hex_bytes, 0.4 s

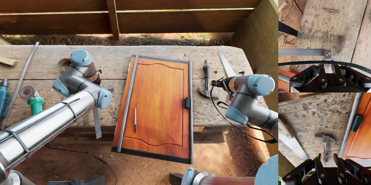R 455 683 387, 7 87 50, -99 0 15, 49. L -231 742 366, -1 100 0, -26 0 97, 28. Camera 820, 1 90 44, 100 -1 0

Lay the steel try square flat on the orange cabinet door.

8008008008008008007257EA8027FC7F97FE7F5FFE
